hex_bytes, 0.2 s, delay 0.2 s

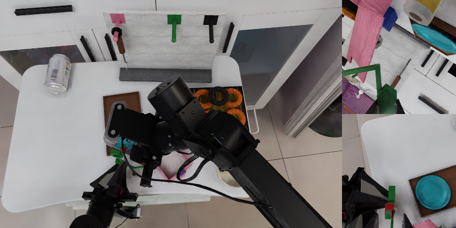R -84 527 142, -70 72 4, 16 11 98, 24. L -123 645 123, 27 28 92, -83 55 8, 18. Camera 761, 0 93 38, 100 0 0

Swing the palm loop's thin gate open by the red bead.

76589A7B18948A66DB9217B38D27FF6EF8EA71CFFF
